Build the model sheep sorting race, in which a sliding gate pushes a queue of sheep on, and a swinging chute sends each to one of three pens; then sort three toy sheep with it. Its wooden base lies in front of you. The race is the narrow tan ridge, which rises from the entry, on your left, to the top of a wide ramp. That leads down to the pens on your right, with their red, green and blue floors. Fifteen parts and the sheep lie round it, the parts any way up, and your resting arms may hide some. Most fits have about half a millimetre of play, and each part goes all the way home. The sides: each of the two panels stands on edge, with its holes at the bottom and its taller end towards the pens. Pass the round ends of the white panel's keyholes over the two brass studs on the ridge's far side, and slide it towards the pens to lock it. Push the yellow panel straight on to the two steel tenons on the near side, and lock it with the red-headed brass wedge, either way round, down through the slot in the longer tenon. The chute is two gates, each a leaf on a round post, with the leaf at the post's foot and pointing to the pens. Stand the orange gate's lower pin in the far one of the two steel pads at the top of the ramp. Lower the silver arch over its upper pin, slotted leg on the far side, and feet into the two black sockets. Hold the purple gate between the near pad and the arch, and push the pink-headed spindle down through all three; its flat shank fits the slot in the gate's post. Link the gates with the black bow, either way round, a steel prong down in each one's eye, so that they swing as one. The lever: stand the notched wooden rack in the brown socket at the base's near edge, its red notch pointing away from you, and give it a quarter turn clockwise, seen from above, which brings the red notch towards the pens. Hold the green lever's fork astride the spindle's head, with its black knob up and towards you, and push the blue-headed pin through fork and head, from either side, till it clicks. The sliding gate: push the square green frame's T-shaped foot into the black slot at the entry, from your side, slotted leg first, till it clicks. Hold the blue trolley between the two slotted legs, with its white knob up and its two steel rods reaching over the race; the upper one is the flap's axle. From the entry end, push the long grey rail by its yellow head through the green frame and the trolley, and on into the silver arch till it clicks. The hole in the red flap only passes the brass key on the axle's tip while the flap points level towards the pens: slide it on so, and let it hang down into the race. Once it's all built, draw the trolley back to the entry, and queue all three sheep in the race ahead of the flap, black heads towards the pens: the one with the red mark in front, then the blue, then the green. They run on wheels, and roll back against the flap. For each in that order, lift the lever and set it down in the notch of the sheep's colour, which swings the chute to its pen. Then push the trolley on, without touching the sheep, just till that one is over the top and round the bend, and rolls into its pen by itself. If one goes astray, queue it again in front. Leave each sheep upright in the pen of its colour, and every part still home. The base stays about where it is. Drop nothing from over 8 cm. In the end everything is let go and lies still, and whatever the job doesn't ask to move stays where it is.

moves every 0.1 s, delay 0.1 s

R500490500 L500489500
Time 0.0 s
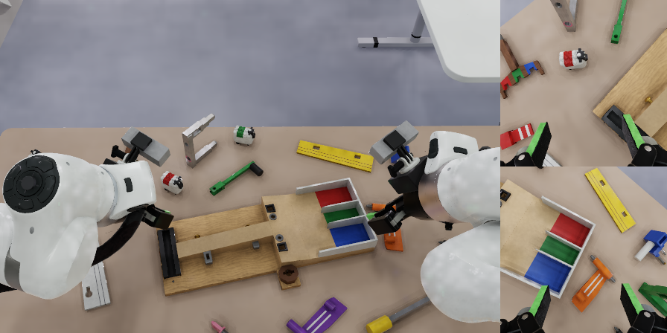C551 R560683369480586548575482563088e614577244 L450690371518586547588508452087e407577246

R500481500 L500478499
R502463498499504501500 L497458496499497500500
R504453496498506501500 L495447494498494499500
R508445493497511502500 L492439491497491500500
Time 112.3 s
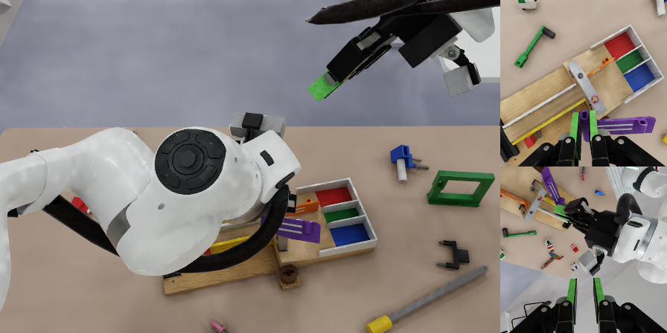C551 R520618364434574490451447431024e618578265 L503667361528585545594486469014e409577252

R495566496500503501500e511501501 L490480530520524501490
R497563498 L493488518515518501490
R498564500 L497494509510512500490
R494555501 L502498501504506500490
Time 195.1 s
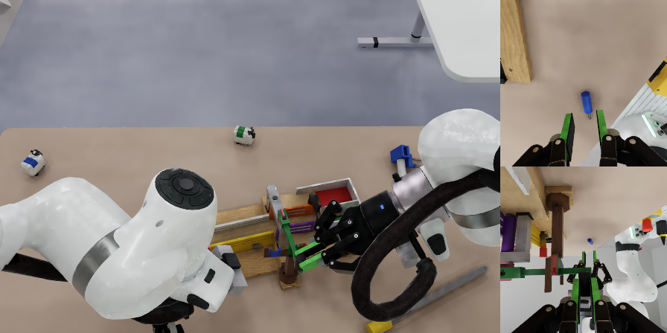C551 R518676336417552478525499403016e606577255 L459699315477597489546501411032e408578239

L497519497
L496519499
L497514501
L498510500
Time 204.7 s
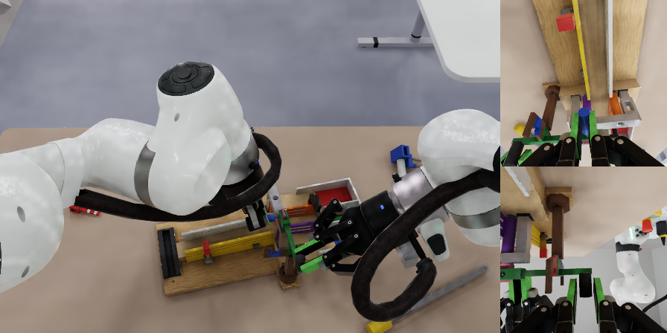C551 R518676336417552478525499403025e606577255 L504681358526596506477500597013e420580263

L503500501
L503500501
L504500501
L504500501
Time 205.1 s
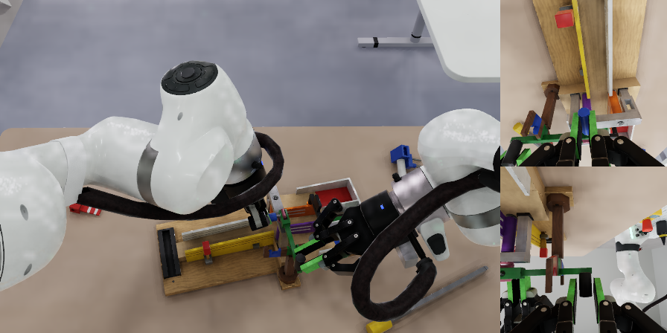C551 R518676336417552478525499403025e606577255 L505681359526596506478500597013e420580264

L504500501
L503500501
hold
hold
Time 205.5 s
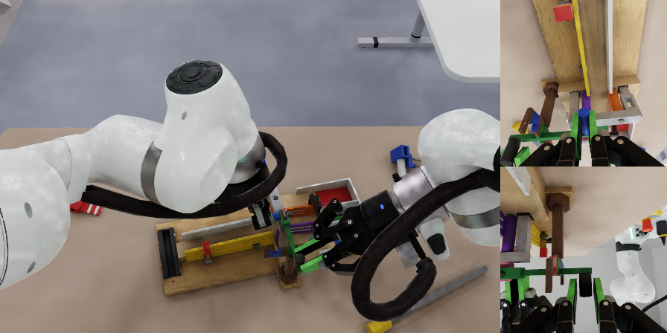C551 R518676336417552478525499403025e606577255 L506681359526596506478500597013e421580265

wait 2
L502500500
L503500500
L503500500
L503500500
L503500500
L503500500
L503500500
L503500500
L503500500
L503500500
L503500500
L503500500
L503500500
L503500500
L503500500
R500499500500500500505 L502500500500500500515
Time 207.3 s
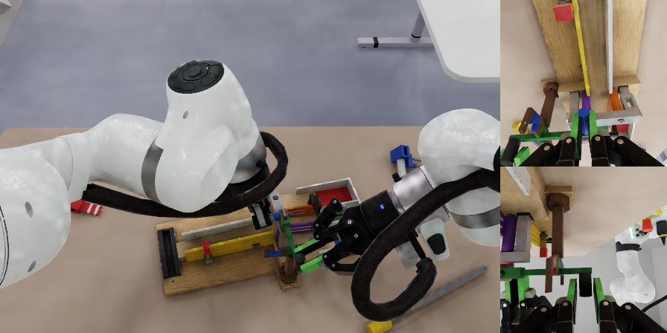C551 R518676336417552478525499403025e606577255 L506681359526596506478500597013e421580265

R501499500500500500505 L501500500500500500515
L501499500500500499515
R502499500 L497499500500500500506
R507496501 L495493500
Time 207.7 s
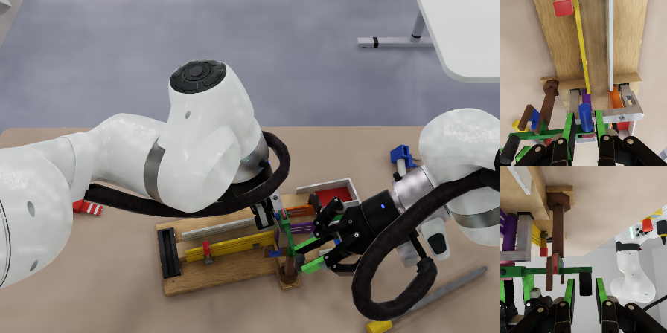C551 R519675336417552478525499403030e607577255 L507681359526596506477500597028e421580265

R512493502 L493488498
R523486505502494500500 L488476496500500500500
R530481508505487500500 L484469495500501499500
R541480517510473501500 L462473490500503496500
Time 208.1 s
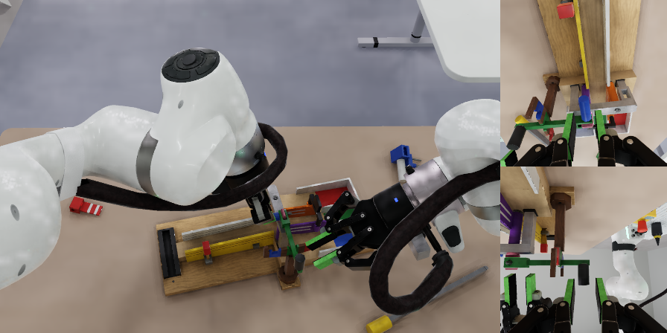C551 R525671337418552475531503405030e608577256 L505674359527596507477499597028e419579260

R547485522514463501500 L444483484500504493500
R552492530514459500500 L432494481501504492500
R553494531515459500500 L437497479501504493500
R553495530516459500500 L440501480501504493500
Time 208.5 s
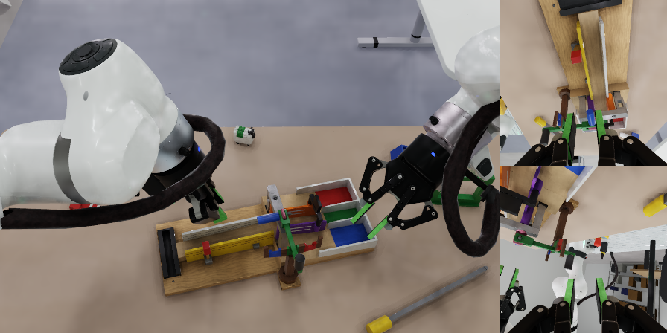C551 R548665348442561446578524443030e608580275 L480667352536593506483500599028e414578241

R555497531515460500500 L438503481501505492500
R556501532515460500500 L437504480501504493500
R556503533516460500500 L438504480500504493500
R555505533516460500500 L443505481501504493500
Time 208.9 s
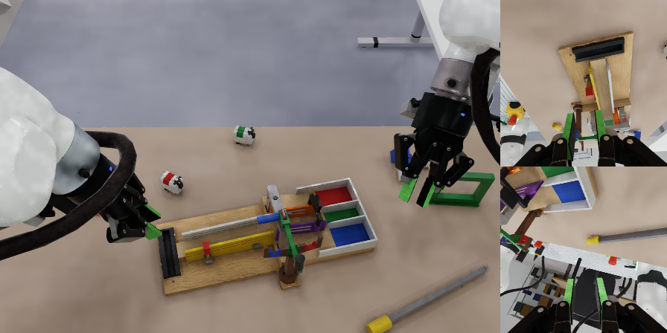C551 R568665359472573437594533496030e608586289 L457669346544589505488500599028e409579229

R554506532516460500500 L446505483501505492500
R553511531516460500500 L460504486501504493500
R552514531516460501500 L471503489500504495500
R550518528516460501500 L488501494501502498500
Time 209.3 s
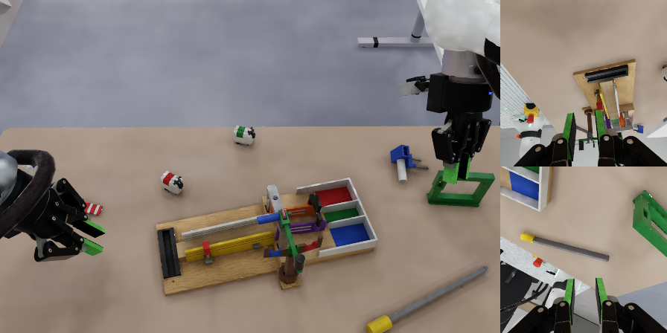C551 R592669375509588454572526564030e608587291 L436671341554584503494500600028e405581224

R548521528517461501500 L496500497
R541528523517462501500 L501500497
R535533519516464501500 L500500497
R522532511512473501500 L500500498
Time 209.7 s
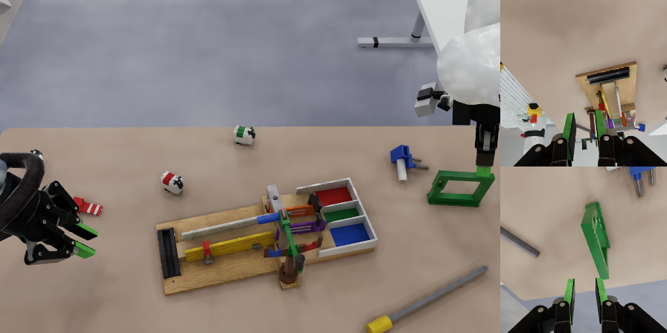C551 R609680386524596486524508597030e609582282 L435671340554584503494500600028e405581223

R512528506509482500500
R503513503504491500500
R502504501
R502497501
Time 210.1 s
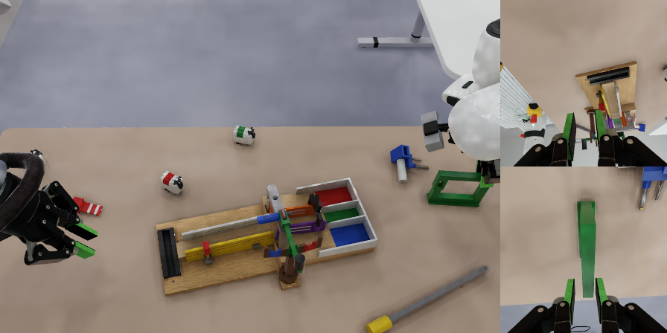C551 R612687387525597498507500600030e610580277 L435671340554584503494500600028e405581223

hold
hold
hold
hold
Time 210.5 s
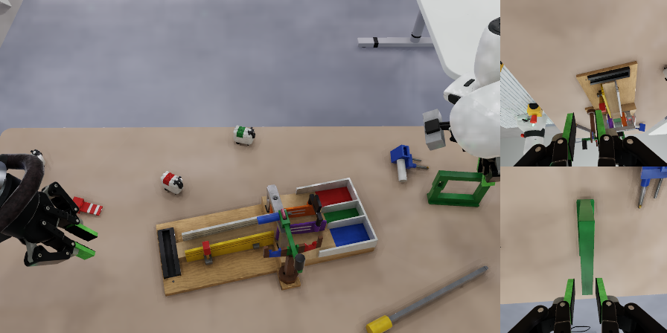C551 R612687387525597498508500600030e610581277 L435671340554584503494500600028e405581223

hold
R501505501
R502509502
R504516502501500499500
R506519502
R506520501
